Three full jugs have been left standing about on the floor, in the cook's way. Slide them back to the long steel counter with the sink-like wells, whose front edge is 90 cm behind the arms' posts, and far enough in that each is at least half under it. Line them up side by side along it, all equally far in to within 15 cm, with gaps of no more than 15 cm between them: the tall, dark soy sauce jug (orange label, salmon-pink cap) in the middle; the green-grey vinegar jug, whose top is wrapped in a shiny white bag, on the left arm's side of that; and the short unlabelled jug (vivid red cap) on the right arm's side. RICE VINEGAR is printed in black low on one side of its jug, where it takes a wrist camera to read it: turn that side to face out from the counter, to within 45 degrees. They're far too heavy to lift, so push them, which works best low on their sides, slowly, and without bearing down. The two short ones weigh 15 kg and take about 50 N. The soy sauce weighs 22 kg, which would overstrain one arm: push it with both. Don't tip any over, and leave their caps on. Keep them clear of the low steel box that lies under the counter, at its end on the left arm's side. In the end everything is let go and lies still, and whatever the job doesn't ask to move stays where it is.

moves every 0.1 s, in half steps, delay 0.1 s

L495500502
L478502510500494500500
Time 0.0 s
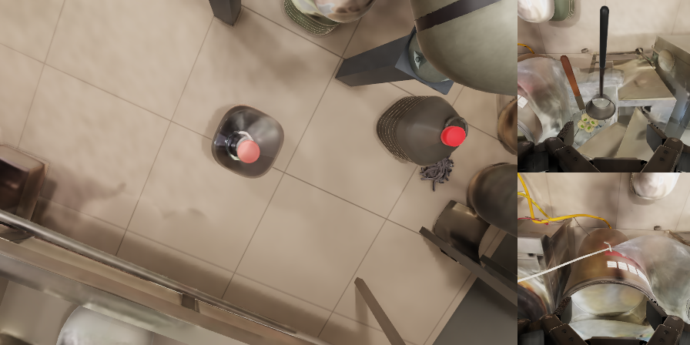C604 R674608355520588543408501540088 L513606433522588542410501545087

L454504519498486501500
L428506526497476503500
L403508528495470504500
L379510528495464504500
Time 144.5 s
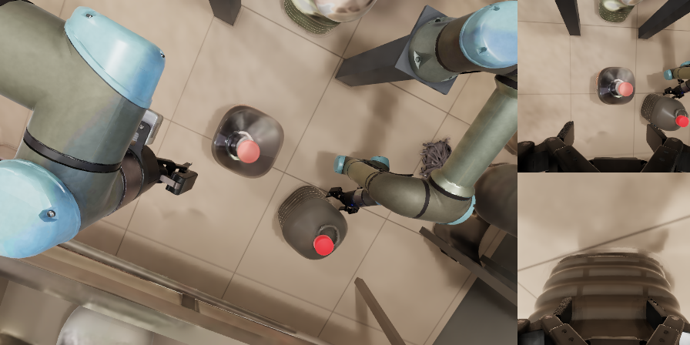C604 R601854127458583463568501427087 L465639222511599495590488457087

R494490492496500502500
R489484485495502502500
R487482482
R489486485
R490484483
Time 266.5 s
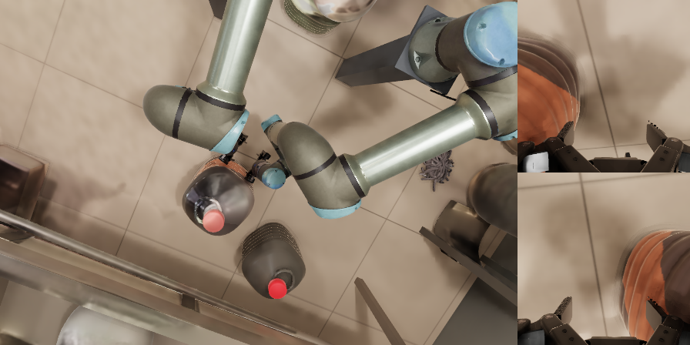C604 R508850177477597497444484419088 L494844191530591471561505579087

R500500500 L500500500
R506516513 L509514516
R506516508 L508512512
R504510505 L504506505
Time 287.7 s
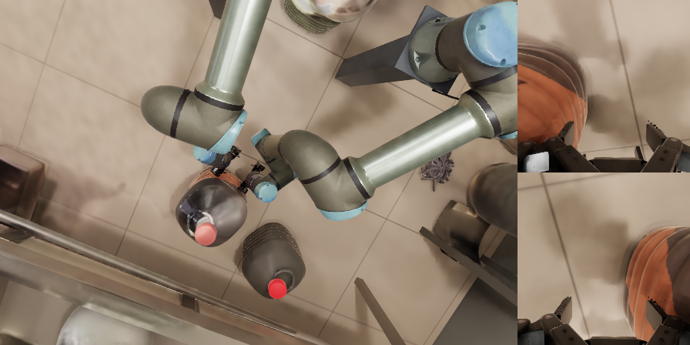C604 R501853164477597498439484422087 L486844177526591468567507574087

R476466476 L478474470
R471468476 L479474468
R473468475 L475472465
R500500500500500500500 L500500500500500500500
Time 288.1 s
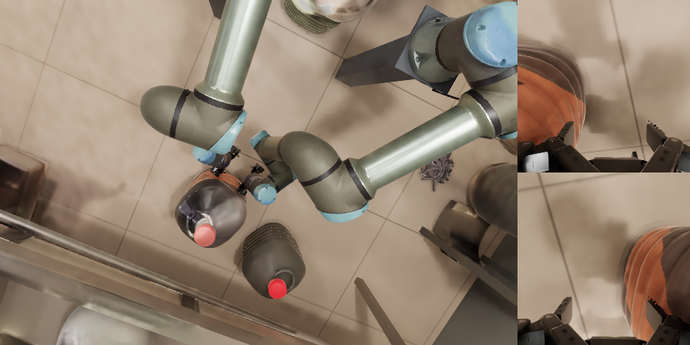C604 R500851163477597498439484422088 L485843177526591468567507574087

R500500500 L500500500
R508516512 L509510511
R508516507 L508510507
R502508504 L506508508
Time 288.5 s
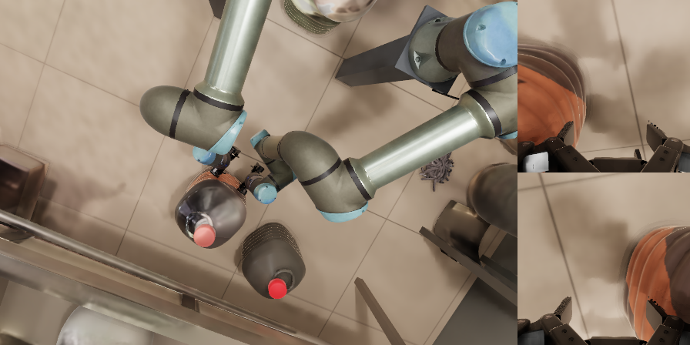C604 R501851163478597498439485422087 L485843177526591468567507574087

R498512505498498501500 L501514506498498501500
R499524512499496503500 L500524509
R497532517499494503500 L500534511498494501500
R496532515499494503500 L500534509498494501500
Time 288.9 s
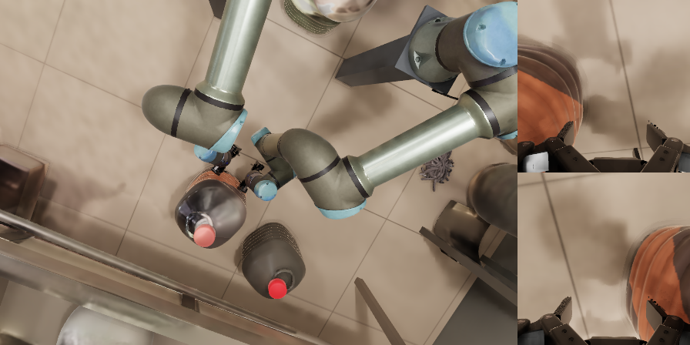C604 R501854165477597497440484421087 L486846178526591468566508575087

R495532518498494501500 L500534509498494501500
R495520504 L495520502
R491508495 L490508493
R489492485 L488494488
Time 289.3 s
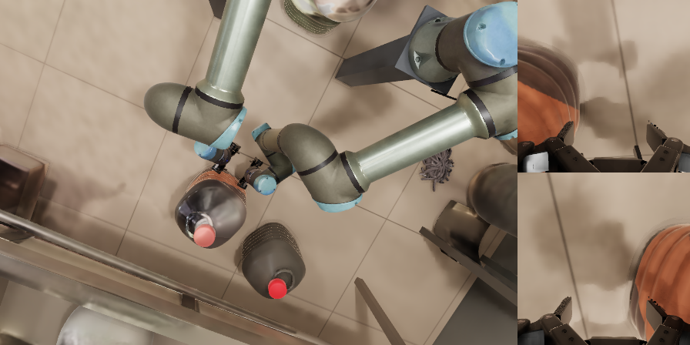C604 R500859167476597496443483420087 L486850179526591468563509577087

R487486486 L488488483
R488484488 L490486487
R487486491 L492488486
R491488491 L493490490
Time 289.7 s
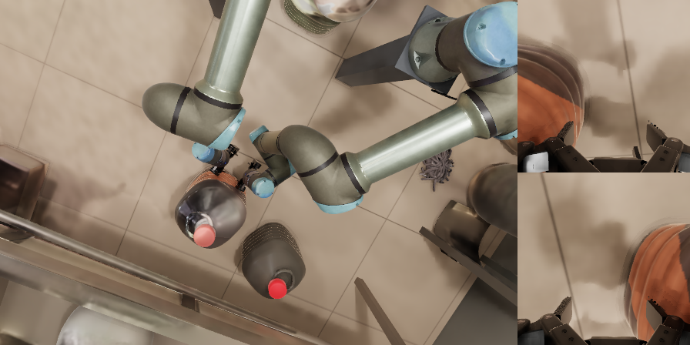C604 R498857165477597496443483420087 L484849177527591468563509577087

R491488491 L493492490
R491486491 L491490489
R488484488 L491492491
R487482486 L490488487
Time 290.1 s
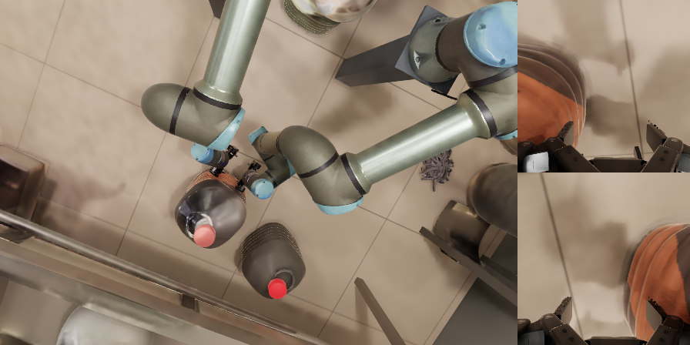C604 R498856164477597496443484420087 L484848176527591468563508577087

R484480483 L488486483
R483476481 L487484482
R480474480 L484484479
R478474479 L484482479
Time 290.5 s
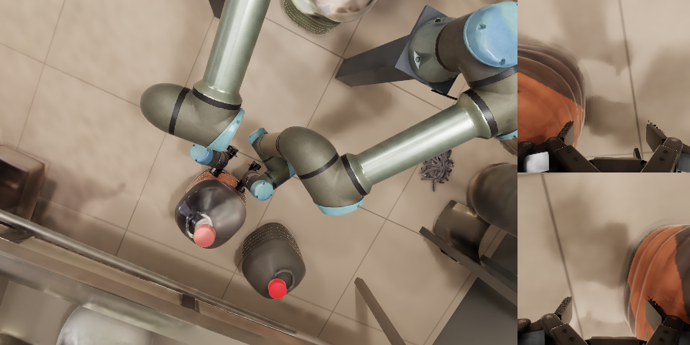C604 R498856164478598497443485420087 L483848176527591469563507577086

R471466474 L483480477
R472466473 L481478473
R470466472 L484480474
R471466469 L480476470
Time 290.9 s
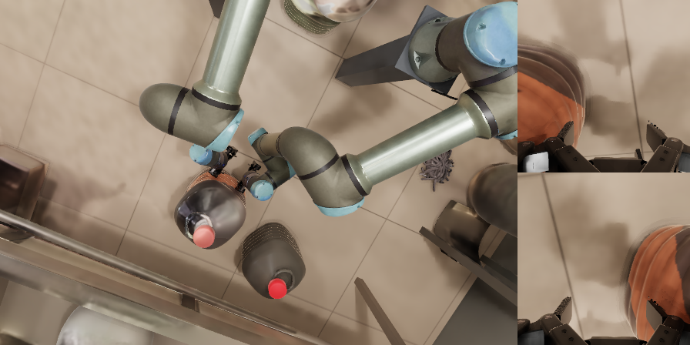C604 R497854163478598497443485420087 L483848177528591470563507577087

R471470474 L476470461495500502500
R471466469 L476470462
R500500500500500500500 L500500500500500500500
R500500500 L500500500
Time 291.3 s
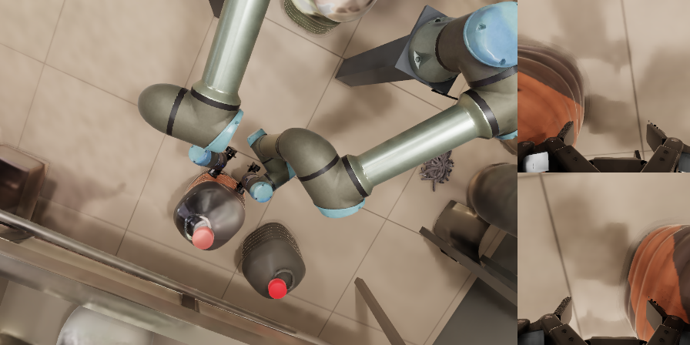C604 R497853162478598497443485420087 L481845174527591469563508577087

R504512509 L510514513
R502512505 L509514509
R504508505 L505508506
R501512506499498503500 L500512504498498501500
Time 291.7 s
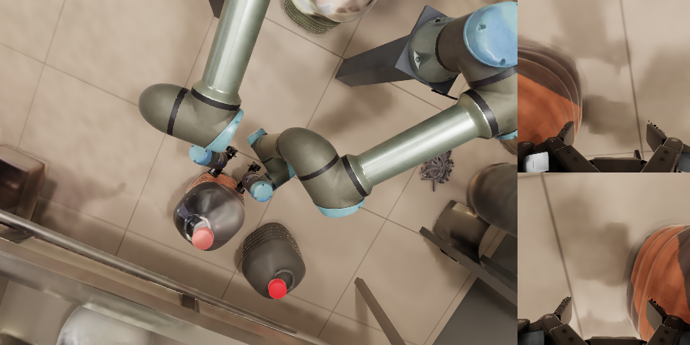C604 R498854163478598497443485420088 L483847176527591469563507577087

R501522513499494503500 L501520506496496502500
R501530517499492503500 L500526509496494502500
R497518508 L497516503
R495508498 L495506498
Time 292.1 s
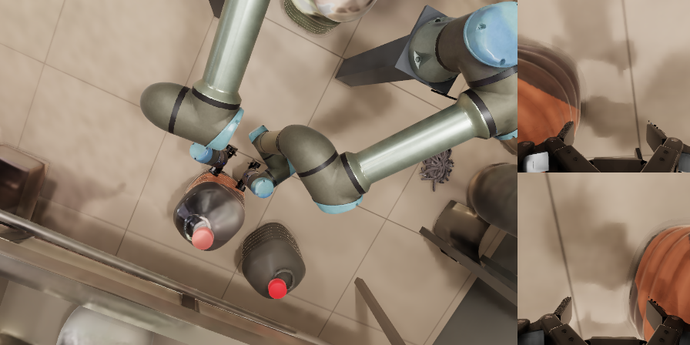C604 R498858165477597496446484418088 L483850177527591468561509579087

R491492489 L491494491
R490486487 L489488485
R490484487 L488486483
R489484490 L491488484
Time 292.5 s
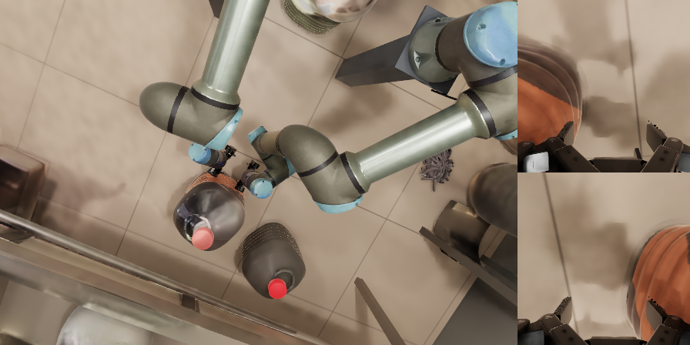C604 R496856164477597496446484418088 L481849175528591469561509579087

R491488491 L491490491
R491486491 L493490490
R494488492 L491490491
R491486491 L492490488
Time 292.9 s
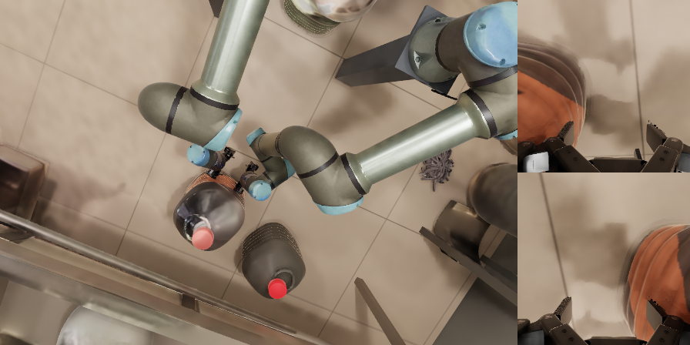C604 R495855162477597496446484418087 L481848174528591469561508579087

R491488491 L491488484
R491486489 L488486483
R487482486 L486482480
R486478484 L484480479
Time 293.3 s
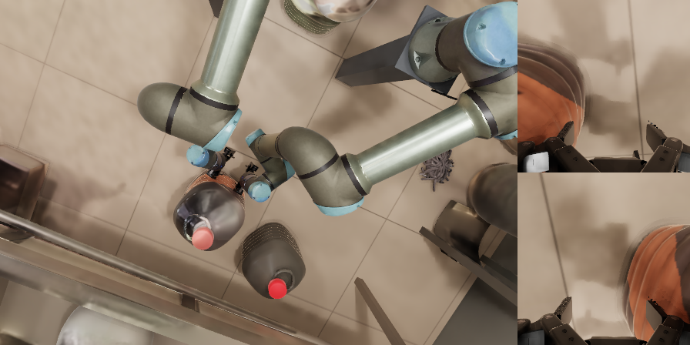C604 R495854162478597497446485418087 L481848175528591470561507579087

R484478483 L482478475
R481476482 L481478473
R481478482 L483478472
R478474479 L482474469
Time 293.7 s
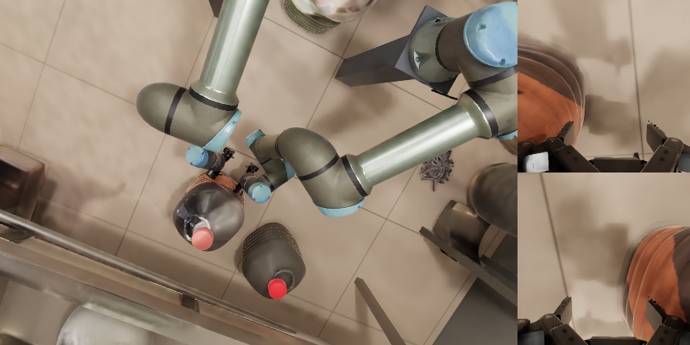C604 R495853162478598497446485417087 L480847174528591470561507579087

R478476481 L483474472
R478474479 L481474473
R478474481 L481476473495500504500
R474470477 L479472468495500504500
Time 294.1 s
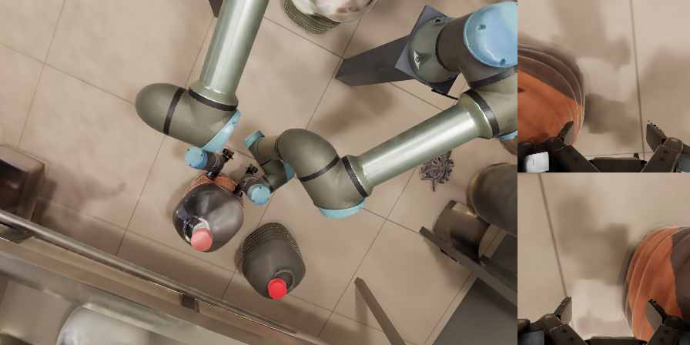C604 R495852161479598497445486417087 L479846173528591470561507579087

R473468475 L480472470
R500500500500500500500 L500500500500500500500
R500500500 L500500500
L509510509
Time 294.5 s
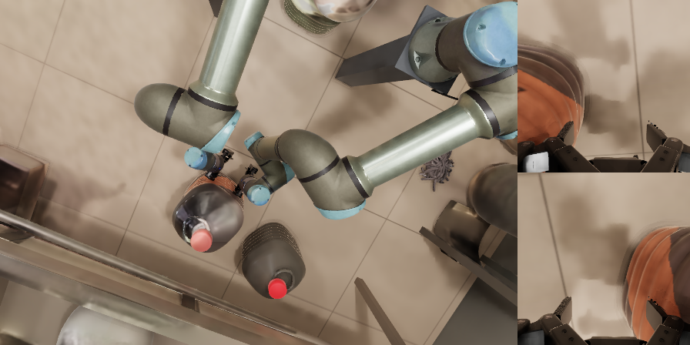C604 R495851161478598497446485417087 L479845174528592471560507579087

L507510506
L507508510
L502502504
R494488496 L494492492496500502500
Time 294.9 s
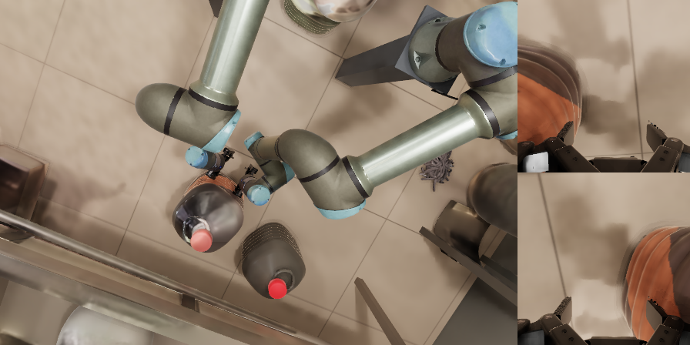C604 R495851161478598497446485417087 L480846175528591471561506579087

R486478493498500501500 L489486481493500503500
R485476491 L488484479495500502500
R487482491 L490486483
R486482489 L491488489
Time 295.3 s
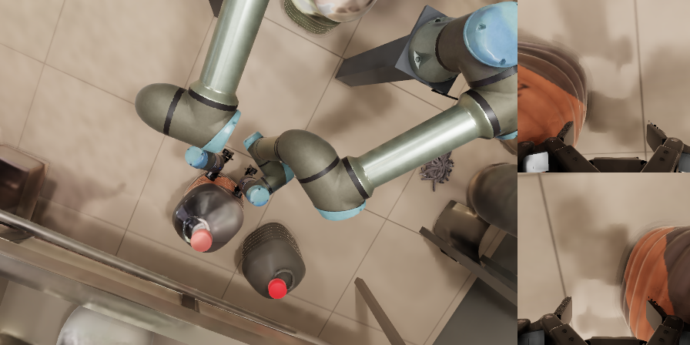C604 R494849160479598497446485417087 L479845173527591469560509579087

R483480488 L491490489
R482478484 L490488487
R481476482 L488486483
R478474479 L487484482
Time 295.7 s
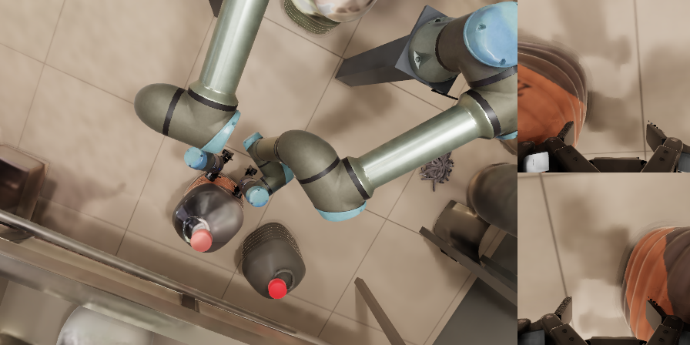C604 R495849160480598497445486417087 L479844173528591470560508579087

R477472478 L486482478
R475472478 L486480478
R465462472 L485480476
R472466473 L481476473495500502500
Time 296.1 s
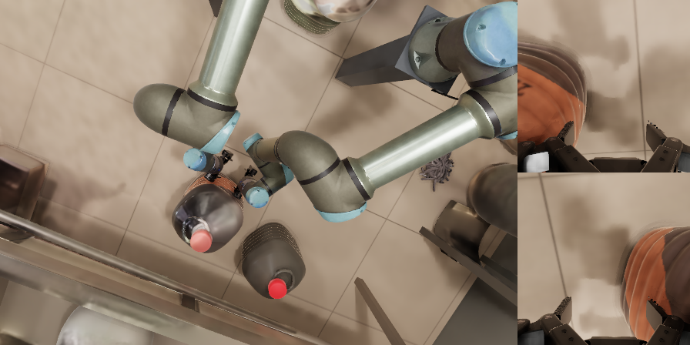C604 R495848160480598498445487417087 L479844173528591470560508579087

R464460468495500504500 L480474470
R500500500500500500500 L500500500500500500500
R500500500500500500500 L500500500
L508510512
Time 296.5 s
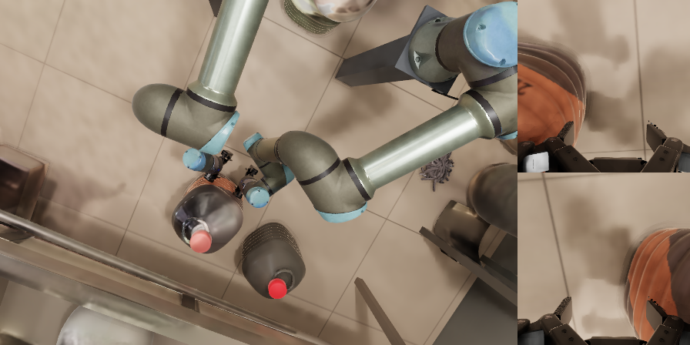C604 R495848160480598498445487417087 L478843173528591470560507580087

L505508506
L506508508
R497510503498498501500 L502512504498500501500
R497522508 L502520505496498502500
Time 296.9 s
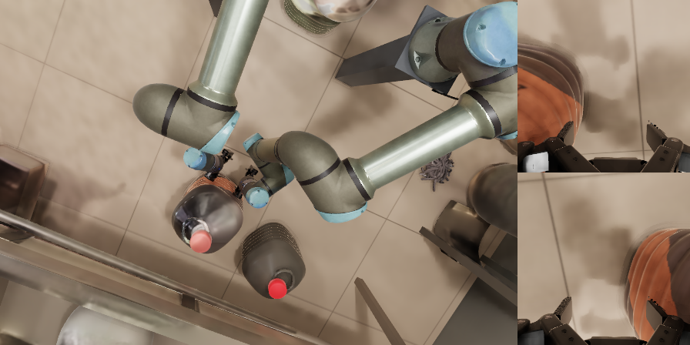C604 R495848160481598498445488417087 L479844174528591470560507579087

R496534511497496503500 L503526507
R497536512497498503500 L503526507
R497536512498496505500 L501528508498498501500
R498536514497498503500 L501526506
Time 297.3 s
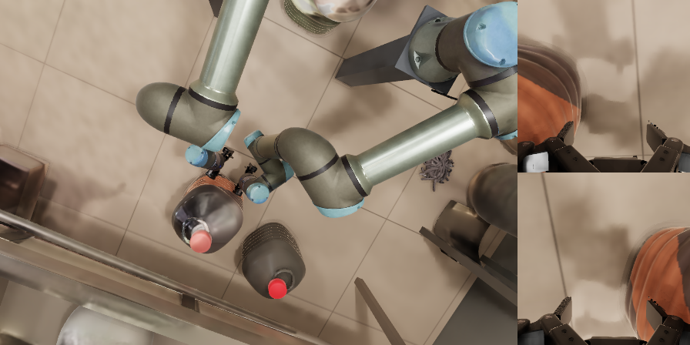C604 R494853162479598496447485416087 L480848175528591469559509580087

R495524504 L497516499
R491510495 L491506491
R489494485 L489496485
R491488484 L486490484
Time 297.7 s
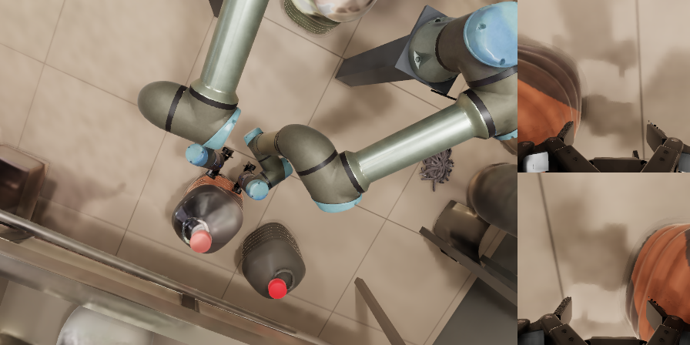C604 R493856162477597495448483416087 L479850174528591469559510580087

R491486489 L490488487
R489484490 L489486485
R490488492 L493490490
R489486490 L493490490
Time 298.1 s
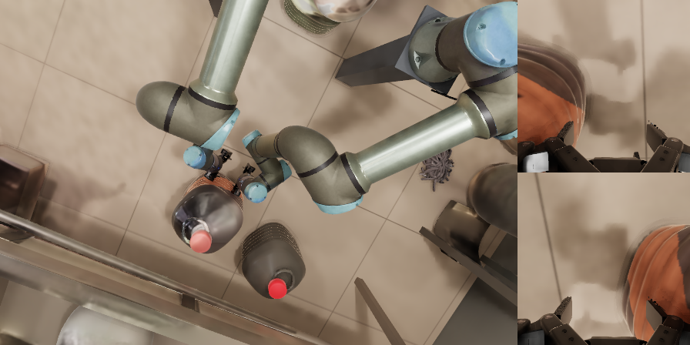C604 R493855160478598495448484416087 L478849172528591469559509580087

R488484488 L492488488
R486480484 L491486484
R484476483 L490484483
R480476480 L486482480
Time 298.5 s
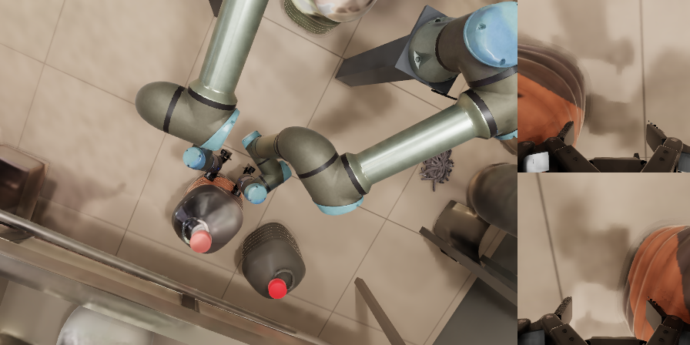C604 R493854160479598496448485416087 L478849172528591470559508581087

R479474479 L486480478
R472470473 L485480476496500502500
R475470474 L484478474
R500500500500500500500 L500500500500500500500
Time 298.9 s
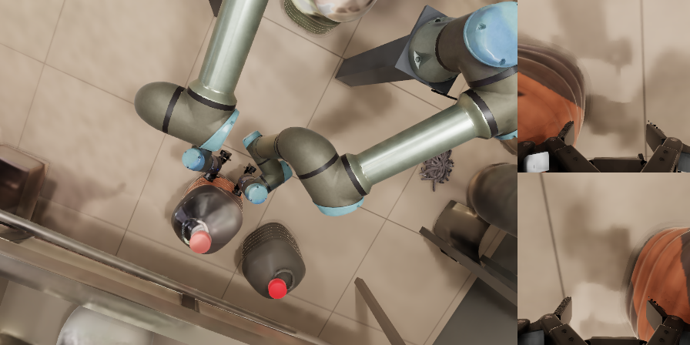C604 R493853161479598496448486416088 L477848172529591471559508581087

R500500500 L500500500
R504506509 L502506499
R502506505 L501506497
R504504505 L505508506
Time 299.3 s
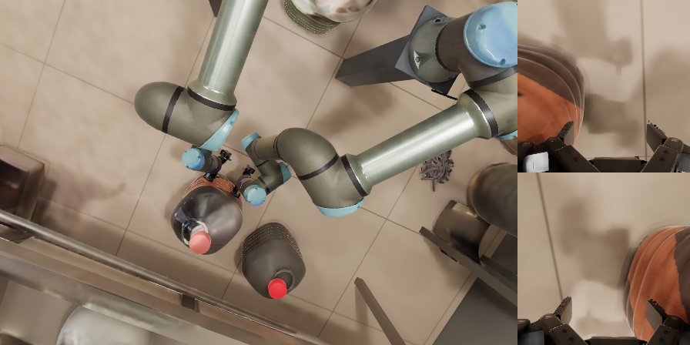C604 R492852160479598496448486416087 L477848172528591470559508581087

R503504503
R497492497497500503500 L497492493498500501500
R490482492496500506500 L490484483
R490480492 L487482482
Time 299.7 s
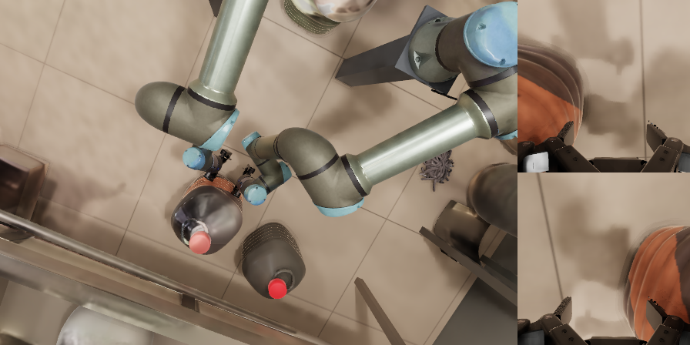C604 R493852160478597495448484416087 L477848172528591470558509581087

R489482490 L488486483
R491486491 L489486485497500503500
R493486490 L488484483
R491484489 L486482480
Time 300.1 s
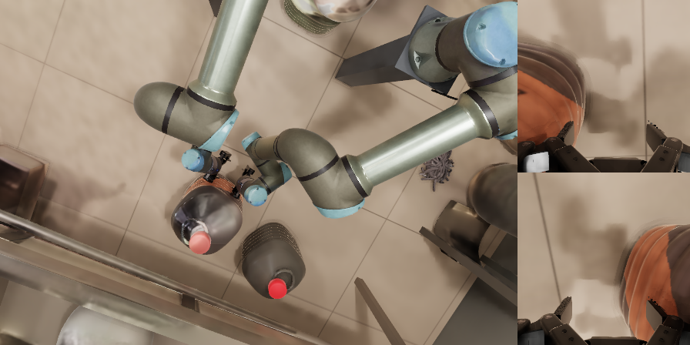C604 R492850159478597495448484416087 L477847171528591471558508581087

R487482486 L488482479
R486480484 L487480475
R484476483 L484478474
R483474481 L482476471
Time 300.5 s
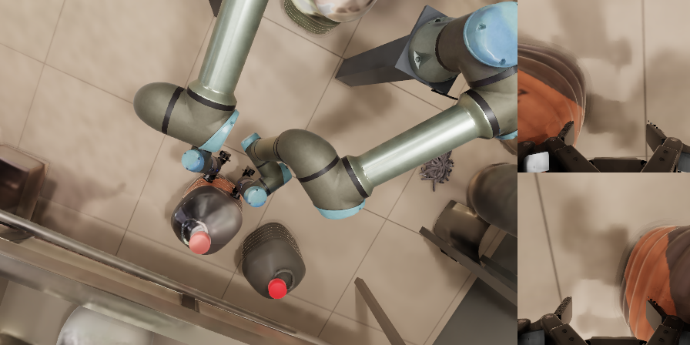C604 R492849159478598496448485416087 L476847171528592471558508581086

R481476482 L482476471
R478472479 L481472467
R475470478 L479470463
R473468475 L478468462
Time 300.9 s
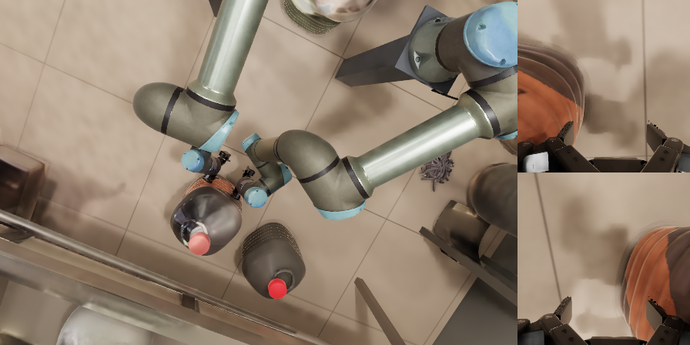C604 R492848158478598496448485416087 L476846171528592471558508581087

R478472479 L477468458495500502500
R475468474 L477470460
R500500500500500500500 L500500500500500500500
R500500500 L500500500
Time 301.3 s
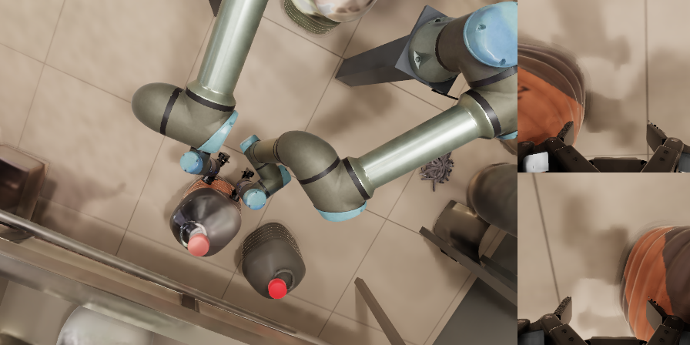C604 R491847157478598496448485416087 L475845170528592471558508581087

R503514507 L508510512
R502512505 L504506505
R502508505 L507508510
L502502504
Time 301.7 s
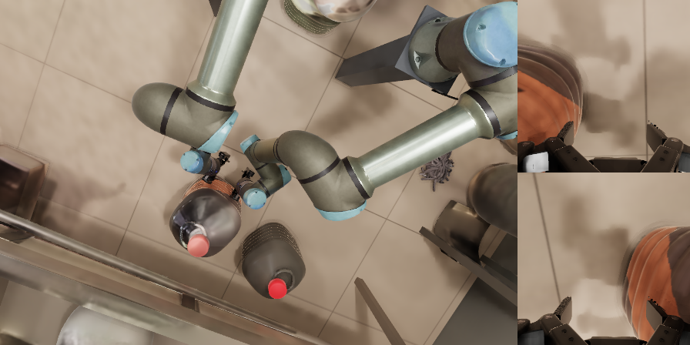C604 R491848158479598496448485416087 L476845171528592471558508581087

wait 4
R502512504 L503508501
R503524507 L503514503498500501500
R506534508498500501500 L506520504
R506534508 L508520503496500502500
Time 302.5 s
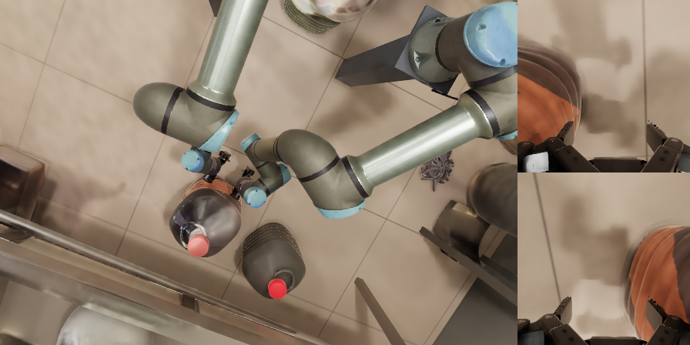C604 R492851159479598496448485416087 L476847171528592471558508581087

R506536508 L507522501
R504534509 L507522501
R497522499 L499512494
R493508490 L493504490
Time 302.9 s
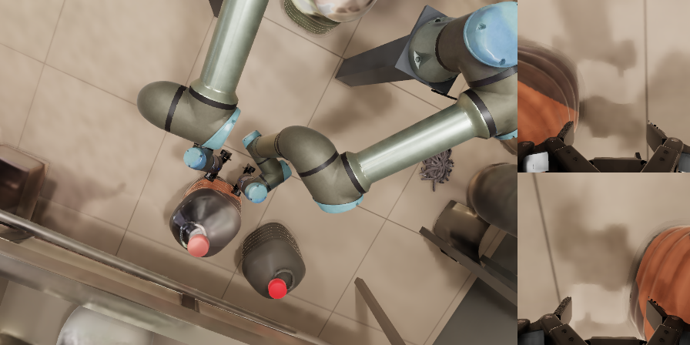C604 R493857160478597495448484416087 L477850171527591470558510581087

R488492483 L488492483
R490484483 L485486482
R490482487 L489484485
R487482486 L489484485
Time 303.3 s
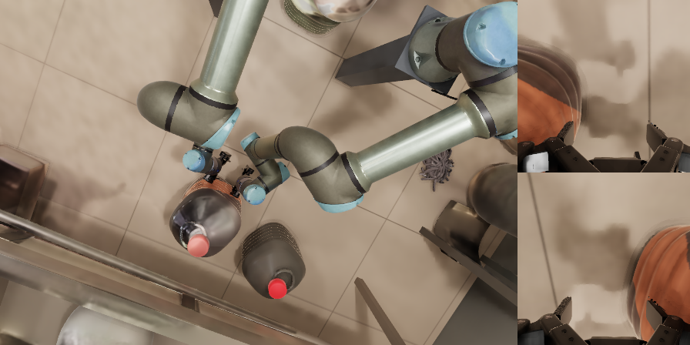C604 R491855158479598495448484416087 L476849169528591470558509581087

R491486491 L492488488
R493488490 L491488489498502501500
R491486491 L491488489
R492486488 L490488487
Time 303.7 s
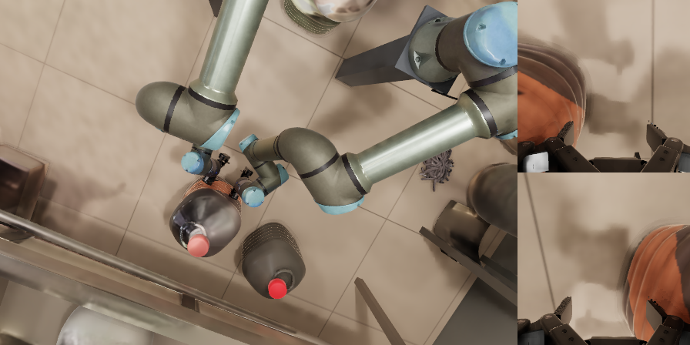C604 R490854157479598495448485416087 L475848168527591470559509580087

R490482487 L492486486
R487480486 L488484483
R485478482 L486482480
R483476481 L486480478
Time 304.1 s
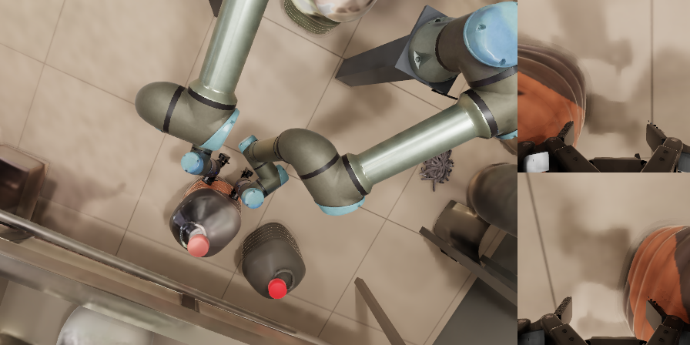C604 R490854157480598496448486416087 L475848168528591470559508581087

R482474480 L483478477
R479474479 L482476475
R472466473 L481476473
R478468475 L481474471
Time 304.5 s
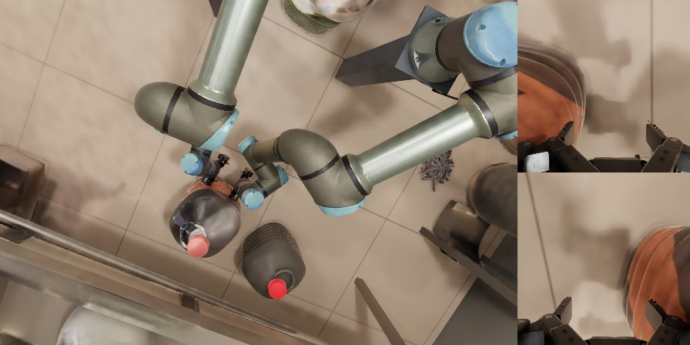C604 R491853156480598496447486416087 L475847168528592471559508581086

R472464471496500506500 L479472468495500502500
R473464468 L480470465
R471464469495500504500 L480470465495500502500
R474464466 L476466461495500504500
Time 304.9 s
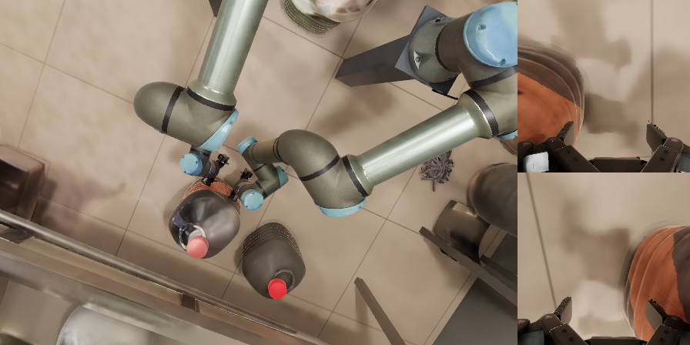C604 R489850154479598496447486416087 L474847168528592471559507581087

R500500500500500500500 L500500500500500500500
R500500500 L500500500
R502504504 L511516515
L509514511
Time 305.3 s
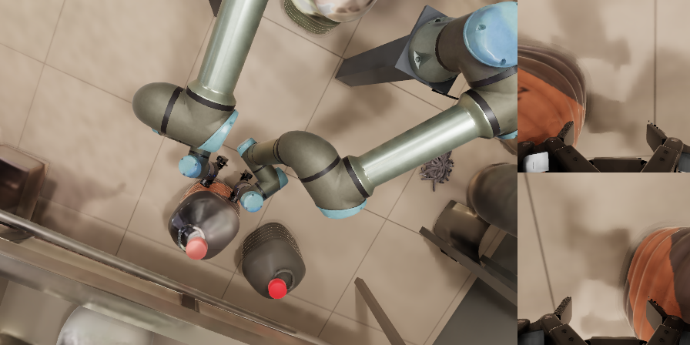C604 R489850154479598496447486416088 L474847167528592471559507581087

L503506503
R498490496499502503500 L497492488496502502500
R494480492497504503500 L492484477493504503500
R491476489 L489482476495502502500
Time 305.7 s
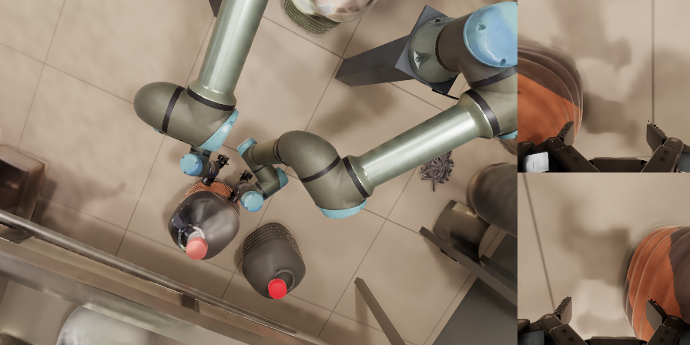C604 R490849154479598496447485417088 L474846166527591469560509580087

R488478488 L492484482
R493486490 L494486487
R495486489 L492486486
R492484486 L491484484
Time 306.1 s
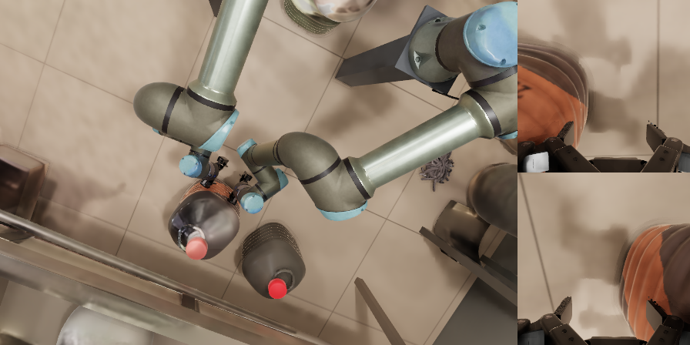C604 R489847153478598496446484417087 L473845165527591469560509580087

R489482485 L489482481
R486480484 L486480480
R485476481 L485478476
R482474480 L484476474
